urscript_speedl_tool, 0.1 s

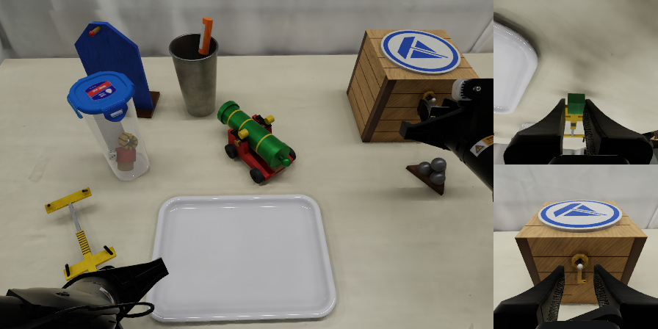R 307 358 408, -3 29 96, 100 0 3, 31. L -174 428 136, -28 86 43, -85 -1 -53, 16. Camera 484, 1 78 63, 100 -2 0

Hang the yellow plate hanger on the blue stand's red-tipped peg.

speedl(in_tool([0.013, 0.004, -0.036, -0.06, 0.00, -0.03]), a=5) # right
rq_move(156) # right
speedl(in_tool([-0.001, -0.002, -0.003, 0.00, 0.00, 0.00]), a=5) # left
rq_move(255) # left
